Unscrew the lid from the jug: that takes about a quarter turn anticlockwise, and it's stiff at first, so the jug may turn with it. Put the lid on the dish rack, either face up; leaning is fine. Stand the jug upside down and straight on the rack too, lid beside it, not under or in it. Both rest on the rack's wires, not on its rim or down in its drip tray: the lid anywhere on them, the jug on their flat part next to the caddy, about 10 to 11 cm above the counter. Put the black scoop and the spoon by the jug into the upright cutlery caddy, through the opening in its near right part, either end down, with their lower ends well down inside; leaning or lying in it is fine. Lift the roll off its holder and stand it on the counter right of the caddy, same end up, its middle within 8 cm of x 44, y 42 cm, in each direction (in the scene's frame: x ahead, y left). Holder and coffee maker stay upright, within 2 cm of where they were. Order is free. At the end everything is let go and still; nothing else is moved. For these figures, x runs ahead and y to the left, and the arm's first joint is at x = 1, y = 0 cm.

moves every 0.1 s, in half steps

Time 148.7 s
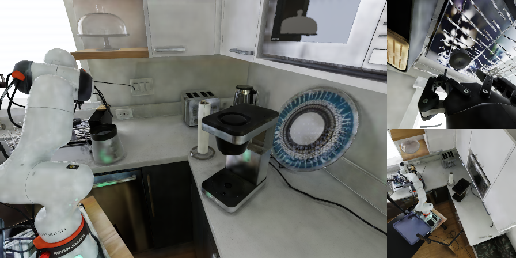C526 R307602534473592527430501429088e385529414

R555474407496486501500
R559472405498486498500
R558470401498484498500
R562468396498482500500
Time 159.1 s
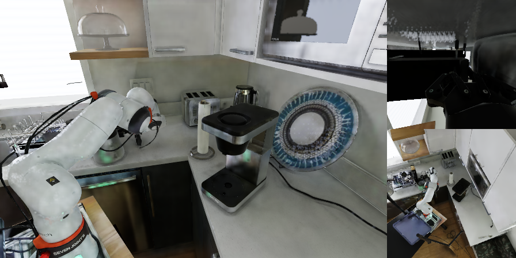C526 R367625503407509465535500406040e430561425

hold
hold
R502500498500500498461
R500500500500500498461
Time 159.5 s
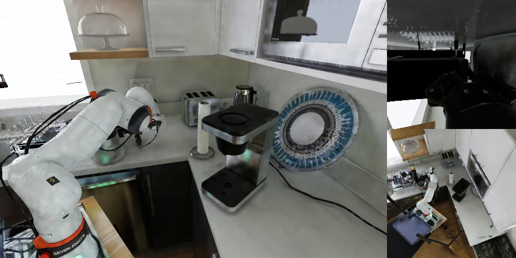C526 R367625503407510465535500406032e430560424

R500500500500500500464
R500500502500500500473
R499500504500500500480
R499500504500500500480
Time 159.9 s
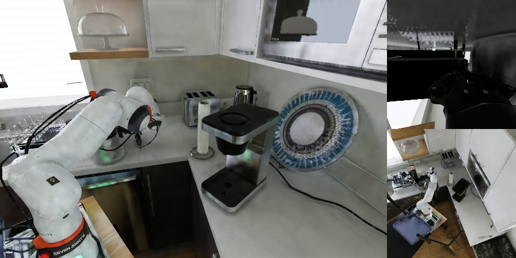C526 R367626502407510465535500406020e430559424

R499500504500500500480
R499500504
R499500504
R499500504
R499500504
R505488505
R509476507
R517460506
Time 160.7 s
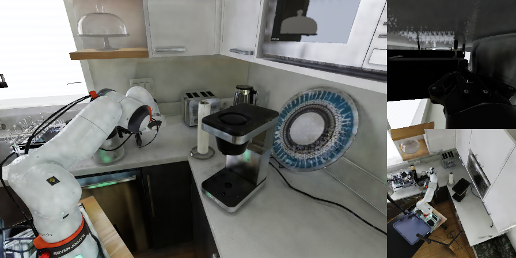C526 R367626503407510465535501406020e430559424

R525442504
R538418496
R549394489
R558378481494498503490
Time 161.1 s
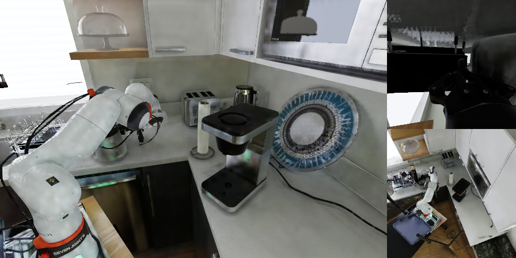C526 R371620504407514466535503406020e431556423

R561368473493498505490
R545394473491498505490
R527422476489498506490
R509446480487498506490
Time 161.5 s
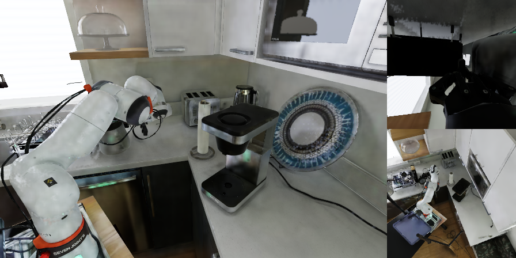C526 R378611502407515467534504406020e432550419

R499458482487498508490
R500460484487498508490
R502458488489498508490
R504458489489498508490
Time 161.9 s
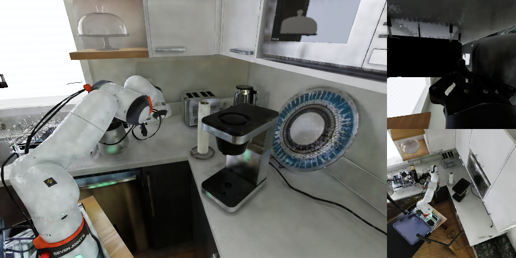C526 R378611501407515466535503406020e432550419

R505456491491498507490
R505456491491498507490
R505456491491498507490
R505456491491498507490
R505456491491498507490
R505460493491498505490
R507470495492500503490
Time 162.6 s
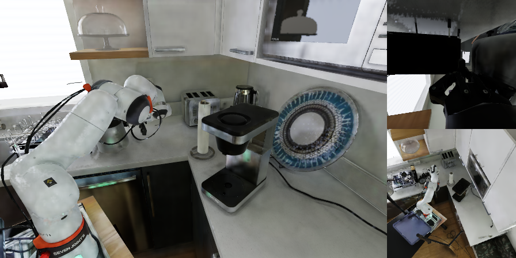C526 R378608500407512465535501407020e432549419

R506482499
R502490500
R500494500
R498494500
R498494500
R498494500
R498494500
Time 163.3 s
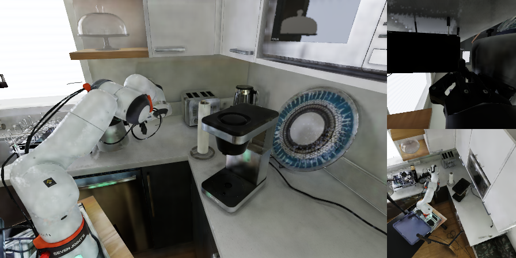C526 R378606500407511465535500406020e432549418

R500496500
hold
hold
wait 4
R508488499486504498490
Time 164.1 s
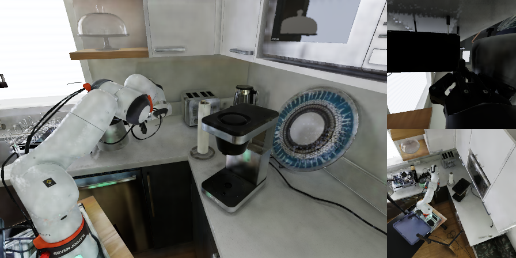C526 R378605500407511465535499406020e433549418

R518474497471508492490
R526462498458512488490
R532456495453514485490
R531452493451514483490
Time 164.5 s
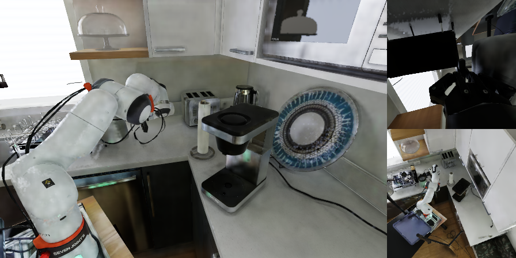C526 R382600501405507468530478407020e434547416

R531452489451514481490
R527454488450514479490
R524456486450514479490
R518458487450514479490
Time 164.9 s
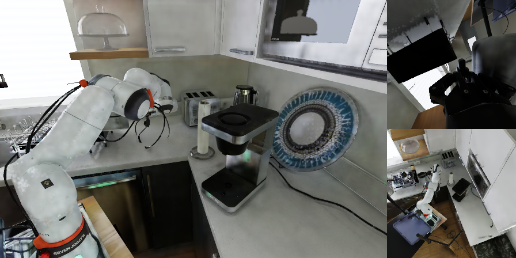C526 R386593501404507472521453414020e434543413

R514460486449516481490
R506462485449516483490
R502464484449516483490
R493468483449516485490
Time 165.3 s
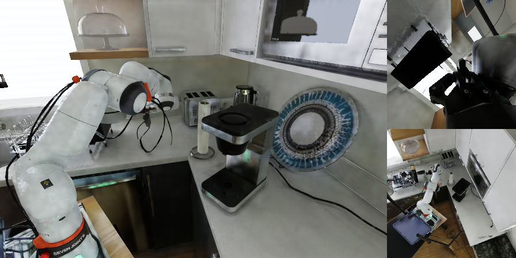C526 R387587499403506476513431429020e433537410

R486470484447518485490
R478474485448518487490
R472478486450520487490
R466482489449520485490
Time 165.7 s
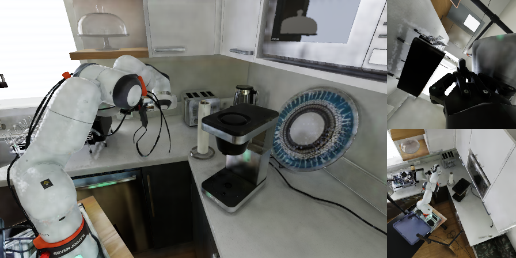C526 R384582497402503480508413451020e430531406

R460484488449522485490
R458484488449522485490
R456484488449522485490
R456484488451522485490
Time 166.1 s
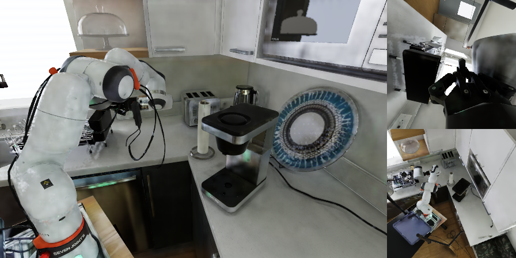C526 R378578495401501486502403477020e425524401

R456486488451522485490
R456486488452522487490
R456484488452522487490
R454484489454522487490
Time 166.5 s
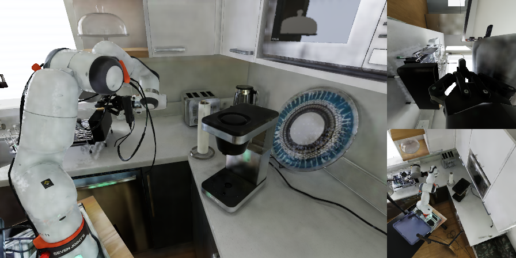C526 R371575494400500493499400505020e420518396

R452484489454522487490
R448484489454522489490
R446484492454522489490
R442484492454522491490
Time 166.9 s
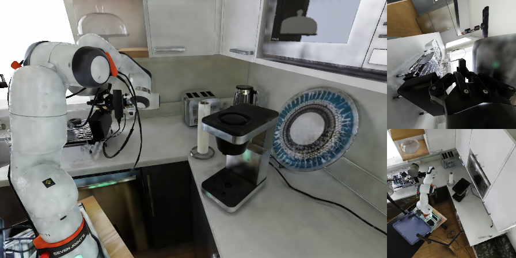C526 R363573492400501500499406533020e413513390

R438486493456522492490
R434486493457522494490
R430488494457522494490
R427488497457522496490
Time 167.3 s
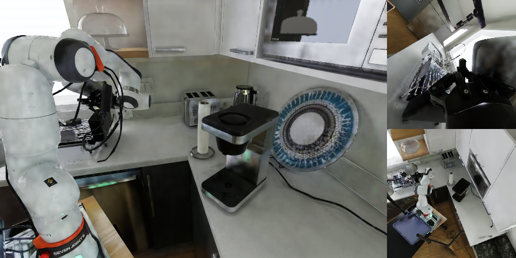C526 R353571491400501508504419558020e406509384

R423488497459522496490
R419488498459524498490
R417488498461524498490
R415488498462524500490
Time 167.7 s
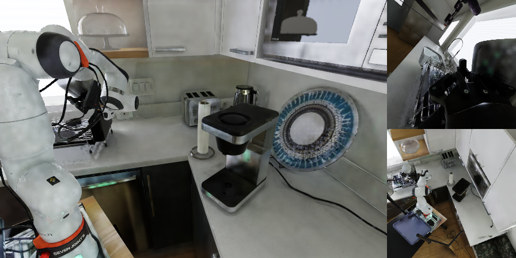C526 R339570491401500516513438578020e399506378

R415488498462524500490
R415486498464524499490
R417484498464522499490
R417488498464522499490
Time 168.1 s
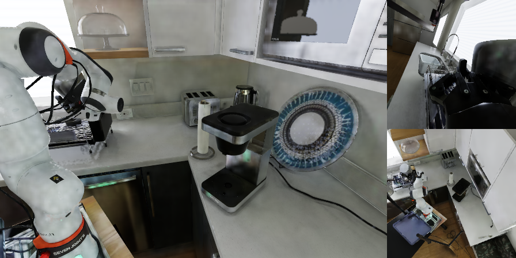C526 R324570490403501526523462590020e393505372

R417490500464522499490
R425512499469520498490
R435532499478518499490
R456532500488514498490
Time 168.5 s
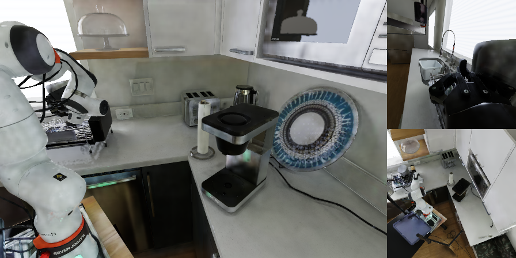C526 R311574489406504533532484593020e389504369

R472542504495510497490
R483544511503508495490
R488546516507506495490
R490532518511504494490
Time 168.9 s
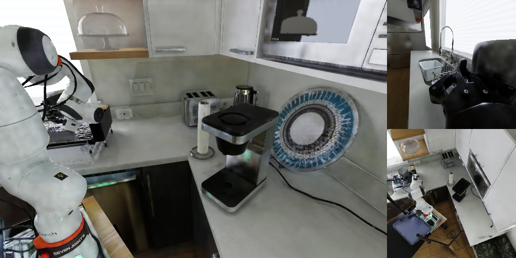C526 R308581487407505536536493593020e389505371

R488526516515504492490
R488520516515502492490
R486518512517502491490
R488516512517500491490
